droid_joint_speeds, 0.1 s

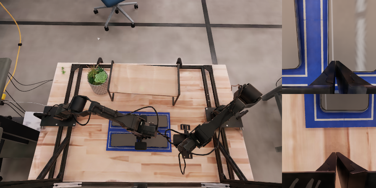R joints 39 90 48 -37 9 40, -158 -217 45, 1 25 -97, 100 -4 0, 0. L joints -14 128 99 -46 -3 -12, -111 -14 36, -1 -25 -97, -100 3 0, 0. Camera -308 11 1028, 42 -1 -91, 0 -100 1

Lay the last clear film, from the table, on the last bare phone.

[0.00, 0.00, 0.00, 0.00, 0.00, 0.00, 1.00, 0.00, 0.07, -0.10, 0.15, 0.01, 0.00, 1.00]
